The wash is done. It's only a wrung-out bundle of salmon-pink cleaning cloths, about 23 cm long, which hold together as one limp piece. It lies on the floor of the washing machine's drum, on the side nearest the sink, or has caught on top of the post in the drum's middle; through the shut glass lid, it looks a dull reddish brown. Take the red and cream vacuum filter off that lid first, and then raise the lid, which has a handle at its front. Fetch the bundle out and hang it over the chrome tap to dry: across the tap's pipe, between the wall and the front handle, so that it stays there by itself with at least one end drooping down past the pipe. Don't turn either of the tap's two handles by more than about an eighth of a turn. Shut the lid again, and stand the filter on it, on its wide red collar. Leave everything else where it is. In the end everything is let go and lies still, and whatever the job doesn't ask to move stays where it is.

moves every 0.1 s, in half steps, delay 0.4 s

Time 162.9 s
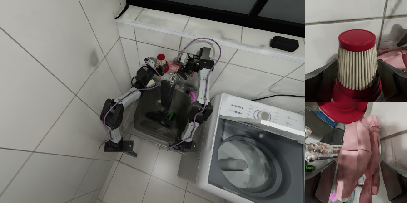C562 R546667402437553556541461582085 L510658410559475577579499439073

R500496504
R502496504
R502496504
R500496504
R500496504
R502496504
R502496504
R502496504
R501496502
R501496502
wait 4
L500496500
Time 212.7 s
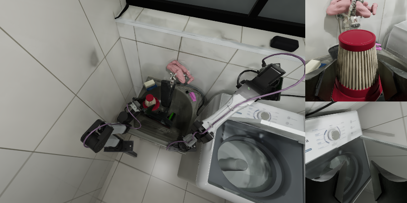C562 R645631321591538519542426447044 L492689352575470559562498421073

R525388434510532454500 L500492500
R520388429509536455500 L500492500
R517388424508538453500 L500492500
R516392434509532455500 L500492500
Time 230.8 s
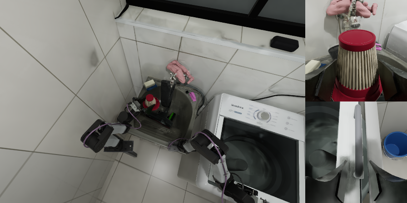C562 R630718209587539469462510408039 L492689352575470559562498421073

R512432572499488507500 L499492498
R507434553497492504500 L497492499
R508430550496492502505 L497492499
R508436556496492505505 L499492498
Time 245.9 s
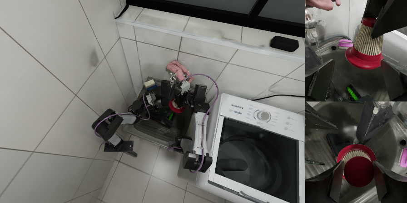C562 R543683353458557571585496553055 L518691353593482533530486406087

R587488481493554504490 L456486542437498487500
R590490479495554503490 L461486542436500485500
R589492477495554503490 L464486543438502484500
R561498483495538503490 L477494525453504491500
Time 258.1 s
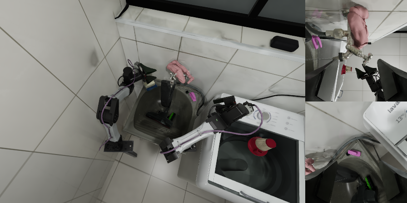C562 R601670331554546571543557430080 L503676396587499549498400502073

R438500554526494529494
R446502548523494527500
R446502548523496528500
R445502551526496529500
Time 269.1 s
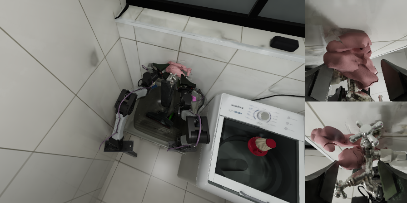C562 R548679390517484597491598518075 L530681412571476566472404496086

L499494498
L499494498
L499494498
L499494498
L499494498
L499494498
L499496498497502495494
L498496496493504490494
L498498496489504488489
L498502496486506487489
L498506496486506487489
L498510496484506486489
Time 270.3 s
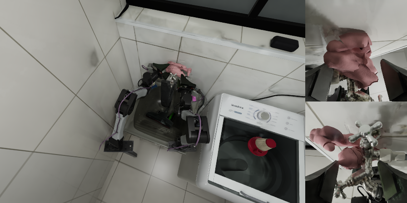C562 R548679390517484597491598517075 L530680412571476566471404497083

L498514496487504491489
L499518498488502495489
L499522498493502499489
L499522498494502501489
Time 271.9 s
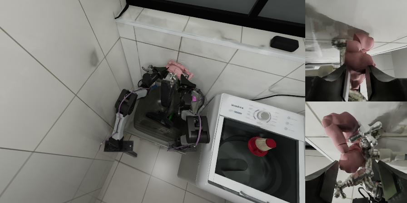C562 R548679390517485597491598517075 L529679411571474565460408507024

L503506501499500503494
L503506501499500503504
L501506502
L501506502
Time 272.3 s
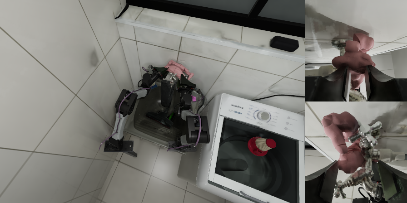C562 R548679390517485597491598517075 L529679411571474565460408507023

L501506502
L501506502
L501504502
L501504502
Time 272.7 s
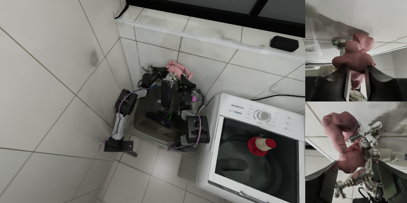C562 R548679390517485597491598517075 L529679411571474565461408506023

hold
hold
hold
hold
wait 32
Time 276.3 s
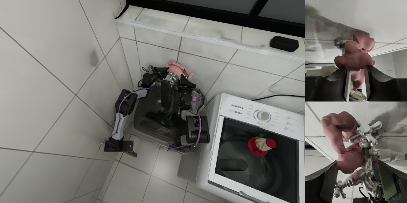C562 R548679390517485597491598517075 L529680411571475566462408507022

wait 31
R500492500
R500484500
R500480500500500500494
R501472502500500500494
R498470505500500500489
R497472508500500500491
R497478511500500500489
R497482513500500500493
R497484511502500499489
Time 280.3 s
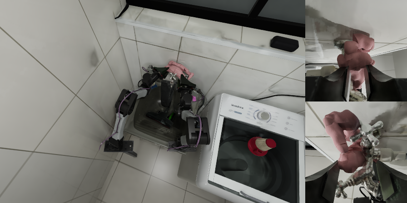C562 R548678390517485597491598517068 L529680411571475566461408507022

R497486508502498499489
R496492506500498500489
R496492506500500500489
R496492506500500500489
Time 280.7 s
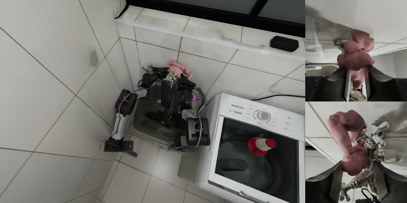C562 R548676391517485597491598517054 L529680411571475566461408507022

R496492506500500500489
R497496504500500500489
R497502504497500499489
R499506503497500499489
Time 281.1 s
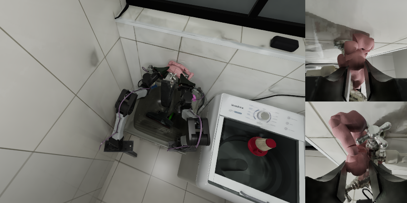C562 R548676391517485597491598517038 L529680411571475566461408507022

R499504503497500499489
R499504503497500499489
R501504502497500499494
R501504502497500499494
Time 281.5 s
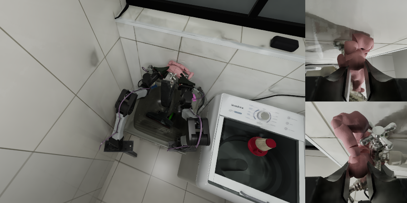C562 R548674391518484597491598518027 L529680412571475566461408507022

R500504500497500499494
R498504501497500499504 L503500496
L503500496
L503500496
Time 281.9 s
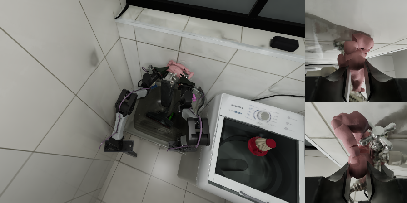C562 R548674392518484597491598518025 L529680412570475566461408507022

R500504500 L503500496
L503500496
L503500496
L503500496
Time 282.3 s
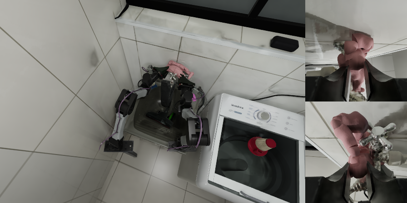C562 R548675392518485597491598517025 L529680412570475567461408507022

L503500496
L503500496
L503500496
L503500496
L503500496
L503500496
L503500496
hold
L503500496
hold
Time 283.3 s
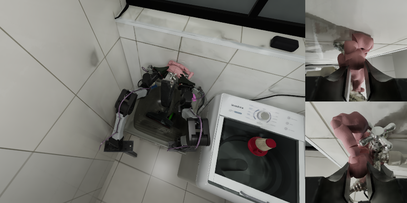C562 R548675392518485597491598517025 L529680412570475567461408507022

hold
hold
hold
hold
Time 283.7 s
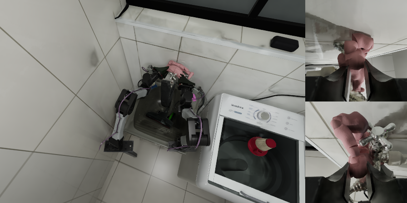C562 R548675392518485597491598517025 L529680412570475567461408507022

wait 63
R501490497 L498492501
R500480496 L496486505
R503472496501494502500 L493478499500496500500
R504464498503490501500 L489468497499490498500
R503456501504480500500 L481462489499480498500
R505450504505474502500 L474454484501470497500
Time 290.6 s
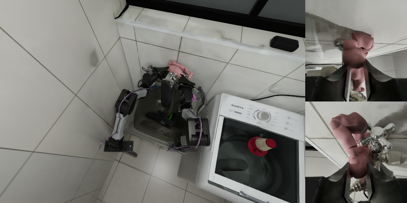C562 R548675391518486597491598516025 L529681412571475566462408507022

R504448507506466504500 L469450480502462499500
R505448509509464504500 L470450477504460500500
R499448507510472506500 L476454483506468499500
R497452511512472505500 L478458487509470500500
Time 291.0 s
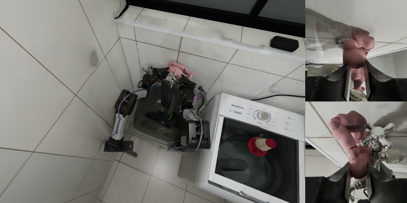C562 R549675391513488598491599513025 L529681410569477568461408508022

R497452513512474505500 L476462488509470500500
R497452513513472504500 L474460484508470498500
R495450512513474504500 L475454481510470497500
R495450512515474503500 L475454481510472497500
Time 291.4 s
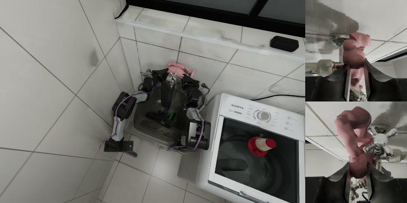C562 R551673391499490599489599510025 L527679406559478578462408504022

R497448511515480503500 L476456483510476497500
R497448508517482503500 L478456484510480497500
R496446506517486503500 L480454483510482497500
R496446506519490502500 L484454486510486497500
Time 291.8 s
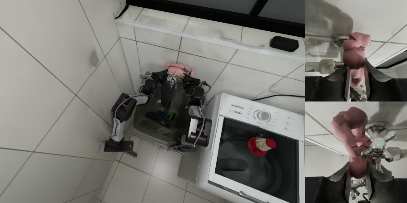C562 R551674392488492599485599507025 L526680405549480585463407499022

R498446505519494502500 L484454490509490495500
R498446505518496500500 L487456491509494495500
R498446505518496500500 L487456491509494495500
R498446505518496500500 L487456491509494495500
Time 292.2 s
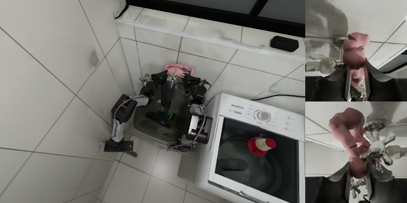C562 R551674393480492598483599504025 L525679403543480588464407496022

R499452503518498500500 L487456491509496495500
R500462500513500500500 L489464492507496496500
R501472497511502499500 L494478496
R501480497509502500500 L497492499
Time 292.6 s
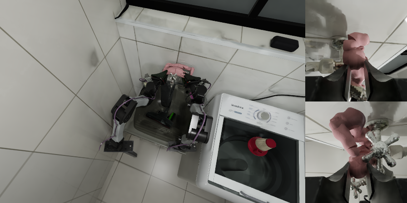C562 R551673393478491597483598505025 L525679403541479589464407495022

R501486497506502499500
R500490500
R500494500 L499504503
R500496500 L499504503
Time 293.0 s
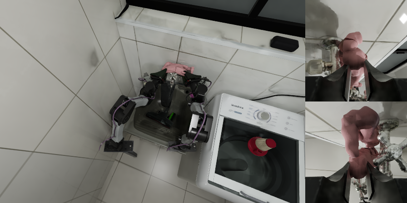C562 R550669394477487596483598510025 L523674402539475589463408490022

R500496500 L499504503
R500496500 L499504503
L499504503
L499504503
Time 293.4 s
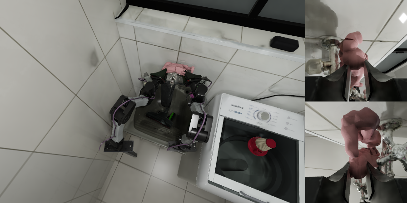C562 R550668394477485596483598511024 L523673402539475589462408490022

L499504503
L499504503
L499504503
L499504503
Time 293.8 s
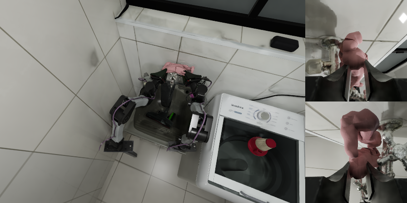C562 R550668394477485596483598511024 L524673402539475589462408490022

L499504503
L499504503
L499504503
L499504503
L499504503
L499504503
L499504503
L499504503
L499504503
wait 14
R500496500501504497500 L502500499501504497500
R500494500499508494500 L505500497501508493500
R500492500500512491500 L507500496499512489500
R501492502498514487500 L509500495500514487500
R505496504501518497500 L513498495503516487500
R507500505501520506500 L517498494503518487500
R508502507503522514500 L521496492504522487500
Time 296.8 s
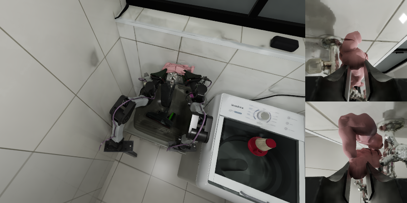C562 R550667394478484596484598512024 L524673402539475588461408491022

R513504504504524521500 L526494489506524486500
R519506502505526527500 L530492485510526488500
R521506498504528529500 L535490480511528490500
R521504498505530531500 L537488476512530492500
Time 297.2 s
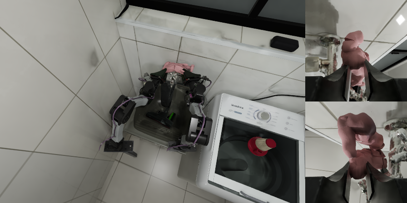C562 R548664394483483597486598515024 L523673402541475588456411495022

R523502497505530531500 L540486473514532493500
R525504496503524523500 L539490471515528495500
R527508495501520515500 L538494469514526497500
R525510496500516509500 L536496468513522500500
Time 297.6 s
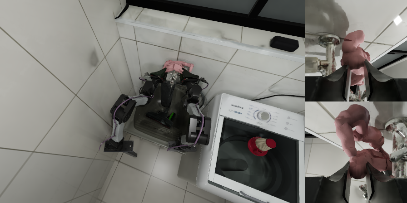C562 R547664395492481598477596517024 L523673403544474586451413499022

R522512495501512506500 L534498469513520503500
R518512495500510504500 L531498473513518503500
R516514496500508504500 L531498473512518501500
R515514495499506503500 L530498476512516501500
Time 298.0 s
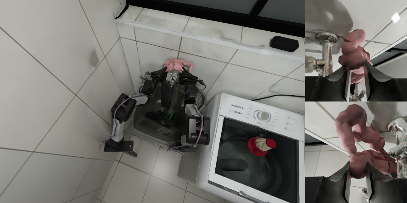C562 R547663395502479598470593521024 L524672403547471584447415500022

R512516496497506504500 L525498478510512502500
R509518495 L522498482508510503500
R509518495 L519498484505508502500
R507520496 L516498487505506502500
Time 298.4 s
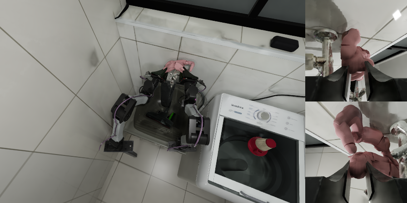C562 R548662395504478597469593522024 L525672402550470582447415501022

R505522497 L514498488504504503500
R504522495 L514498488
R504522495 L513498491
R503522496 L512498492
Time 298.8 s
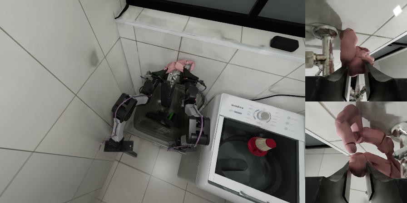C562 R549661395506478597469592523024 L526672401552468579447415501022

R503522496 L510498493
R503522496 L510498493
R501524497 L510498493
R501524497 L510498493
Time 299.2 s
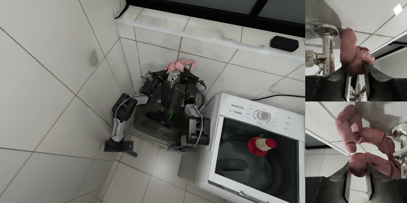C562 R549661395507477597468592524024 L527672401553468579447415501022

R501524497 L508498494
R500524496 L508498494
R498524496 L506498495
R498524496 L507498496
R498524496 L507498496
R498524496 L507498496
R498524496 L505498497
R496524497 L505500497
R496526497496498497500 L505500497
R495528496491500496500 L500506496503502501500
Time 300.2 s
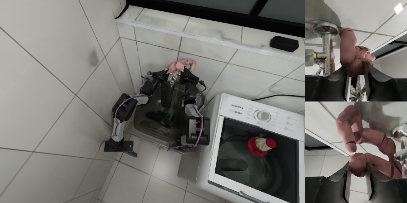C562 R550661395508477597468592524024 L527672400553468578448415501022

R496530493486502494500 L497514495503504501500
R495534491480504492500 L493520495504506500500
R494540492475506490500 L491530496503506501500
R493550495469508484500 L488540499499506503500
R490560498466508477500 L486548503496504505500
R489564501465508471500 L482554505494502505500
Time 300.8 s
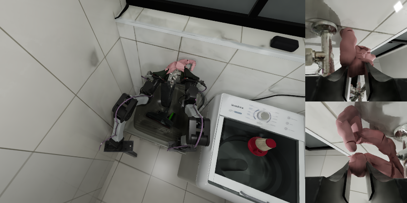C562 R550660394509477597468592524025 L528671400554466577447415499021

R487566502464506469500 L481554507491502505500
R485558505468502473500 L479544508493500504500
R485552505474498475500 L479536508494498501500
R481548507477496476500 L478530509493496499500
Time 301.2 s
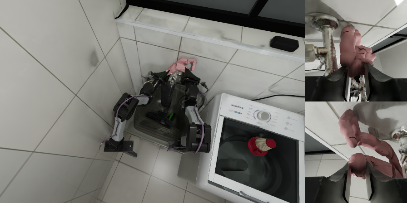C562 R552660392515484598474595519024 L529673398557463573447415499021

R481546507477496478500 L478528509493496499500
R480548506477496478500 L478530509493496499500
R482552505475496477500 L479534508493496499500
R483554506476496479500 L479536508493496499500
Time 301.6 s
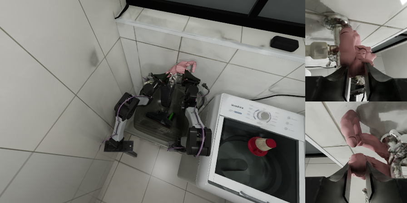C562 R553664391520491598484598512024 L529678397560466572449414502021

R483556506476496483500 L480536510491496500500
R484556508478494487500 L482534509489496501500
R486556507478494489500 L482534509489496501500
R484556508478492489500 L482534509489496501500
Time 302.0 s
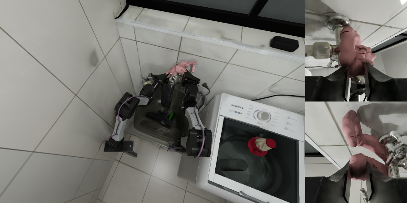C562 R553664391521492597491599510024 L529679397560465572449414501021

R484556508479492490500 L482532509489496501500
R486554507480492492500 L482532509489496501500
R486550507481492494504 L484530508489496501500
R485546505482492496500 L484528508489498501500
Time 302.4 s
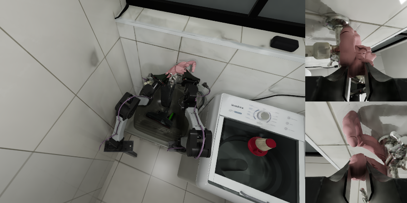C562 R553664391522493597494599509023 L529679397560464572448414501021

R487538505486492498500 L486524507491498500500
R487532505488492499504 L488522506491498500500
R486526503491492500500 L488520506492498502500
R486524503493492499500 L488520506492498502500
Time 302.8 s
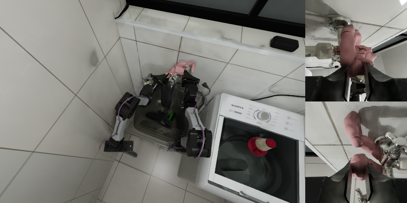C562 R553666391522495598496600505021 L528680398560465572449414501021

R486524503493492499500 L488520506494498501500
R487526502493492499500 L485520505494498501500
R489528501493492499500 L483520506494498501500
R488530499493492499500 L482520505494498501500
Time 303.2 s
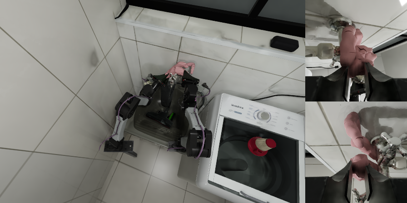C562 R553667391522498598497600503020 L528680398560466573449414502021

R490532498493492499500 L480520506494498501500
R491536496493492499500 L478520505494496501500
R493538495494494501500 L478518505493496499500
R495540494494494501500 L476518506493496499500
R498540492494494501500 L476518506493498499500
R498536492494494501500 L476516506493498499500
R499534494496496502500 L479514506493498499500
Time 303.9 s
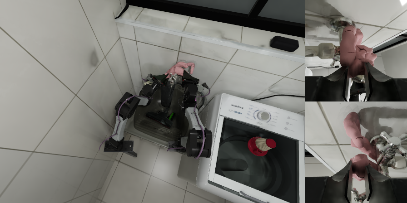C562 R553668391521498598498600503020 L528681398560466572449414502021

R499530494 L479514506493496499500
R501530493 L480514506493496499500
R502528495 L479514506493496499500
R502528495 L480514506493496499500
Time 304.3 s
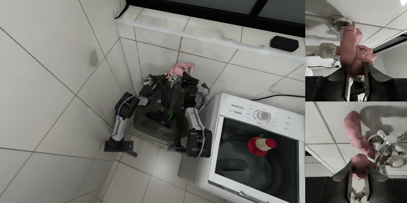C562 R552669391520499598498600502020 L527681398560466572449414502021

R500524496 L480514506493496499500
R501516497 L480514506493496499500
R502512499 L480514506493496499500
R500510500 L480514506493496499500
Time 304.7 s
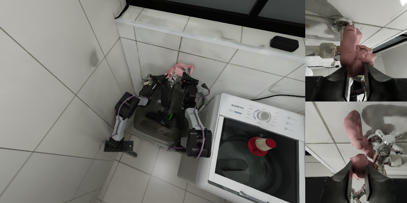C562 R552670390519499598498600502020 L527681398560466572449414502021

R500508500 L480514506493496499500
R500508500 L480514506493496499500
R500508500 L480514506493496499500
R504508500 L481512507493496499500
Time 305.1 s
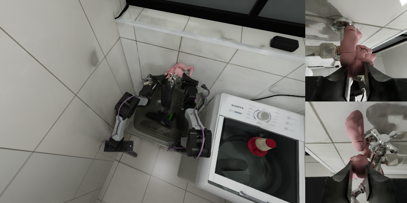C562 R552672390519499598498600501020 L527681398560466572449414502021

R507510501498498505500 L482510509493496499500
R509510500499498507500 L484506508491496500500
R512510501500500509500 L485504510491496500500
R509512500502500513500 L485504510491496500500
R509514500504502516500 L485504510493496499500
R509516500505502518500 L485504510493496499500
R509516500505502518500 L485506510491496500500
